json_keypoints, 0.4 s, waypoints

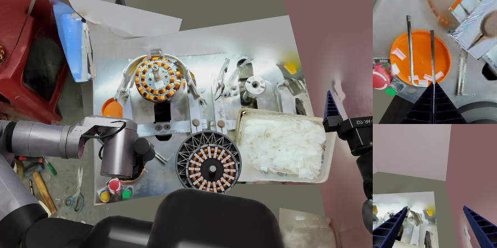R 438 -312 280, 93 26 -27, 28 -96 2, 103. L 213 165 27, 0 1 -100, 86 -51 0, 5. Camera 136 16 1036, 21 4 -98, 17 -98 0
{"right": {"points": [326.6, -343.6, 311.8, 420.8, -252.8, 278.9, 455.0, -371.4, 281.0]}, "left": {"points": [212.9, 163.7, 146.7, 223.5, 158.2, 26.7, 202.4, 170.8, 26.8]}}

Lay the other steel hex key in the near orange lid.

{"left": {"points": [211.0, 169.7, 147.2, 219.6, 165.0, 27.1, 202.4, 175.3, 27.2]}}
